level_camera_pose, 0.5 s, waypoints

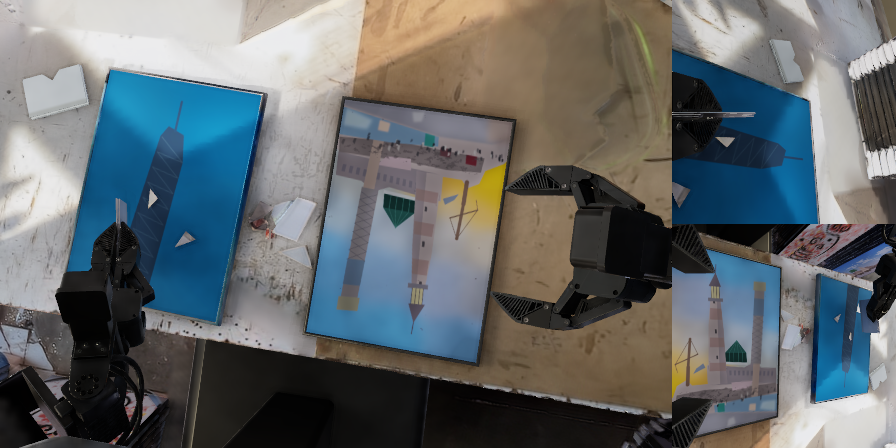R 101 641 24, -67 74 11, 16 0 99, 103. L -368 759 38, -21 62 76, 96 28 4, 5. Camera 850, -10 99 7, 99 10 0
R525660256433574511516500599103 L408690260479562576596528504005

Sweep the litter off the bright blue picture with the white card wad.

R525660256434574511517500599103 L389694259464562570593529522000
